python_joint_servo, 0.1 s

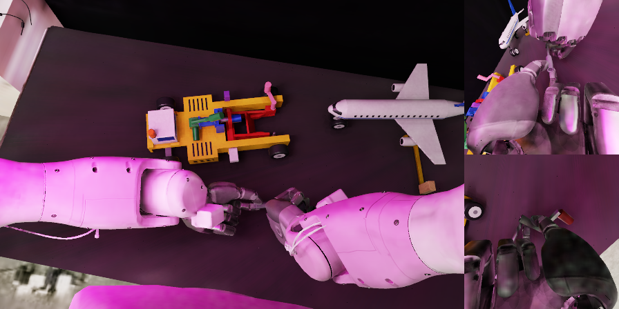R joints 117 -7 -73 114 -131 7 -19, 356 -136 50, 57 -40 -72, -14 -91 39, 12, tips -43 -86 195, -42 -106 195, -26 -78 97, -6 -81 91, 13 -87 80. L joints 81 -36 -29 98 51 -25 -16, 350 -35 75, 13 -98 -14, -40 8 -91, 9, tips -45 89 189, -46 106 189, -28 80 95, -8 83 91, 11 89 80. Camera 220 2 802, 30 5 -95, 16 -99 0
right.servo_j([2.046, -0.122, -1.269, 1.997, -2.283, 0.122, -0.325])
right.gripper.move(0.012)
right.move_thumb(-0.043, -0.086, 0.195)
right.move_index(-0.042, -0.106, 0.195)
right.move_middle(-0.026, -0.078, 0.097)
right.move_ring(-0.006, -0.081, 0.091)
right.move_little(0.013, -0.087, 0.080)
left.servo_j([1.416, -0.622, -0.514, 1.712, 0.889, -0.434, -0.284])
left.gripper.move(0.009)
left.move_thumb(-0.045, 0.089, 0.189)
left.move_index(-0.046, 0.106, 0.189)
left.move_middle(-0.028, 0.080, 0.095)
left.move_ring(-0.008, 0.083, 0.091)
left.move_little(0.011, 0.089, 0.080)

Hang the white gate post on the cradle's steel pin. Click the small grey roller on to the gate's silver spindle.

right.gripper.move(0.000)
left.servo_j([1.412, -0.610, -0.510, 1.703, 0.892, -0.432, -0.284])
left.gripper.move(0.000)
left.move_thumb(-0.045, 0.089, 0.188)
left.move_ring(-0.009, 0.083, 0.091)
